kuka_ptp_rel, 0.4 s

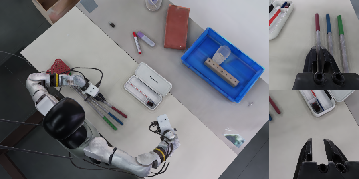R joints -83 -88 116 18 65 -12 52, 276 -262 77, 25 47 -85, 88 -47 0, 24. L joints -16 59 -46 -14 -27 1 -38, 189 41 23, 10 -85 -51, -99 -11 -1, 7. Camera 65 -269 1431, 19 16 -97, 65 -76 1

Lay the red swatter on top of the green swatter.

R: PTP_REL {A1 -0.17, A2 -0.28, A3 -0.14, A4 -0.68, A5 -0.22, A6 0.39, A7 -0.29}
R: GRIP(24.1)
L: PTP_REL {A1 -0.01, A2 -0.15, A3 -0.09, A4 0.40, A5 0.14, A6 -0.26, A7 -0.09}
L: GRIP(0.5)
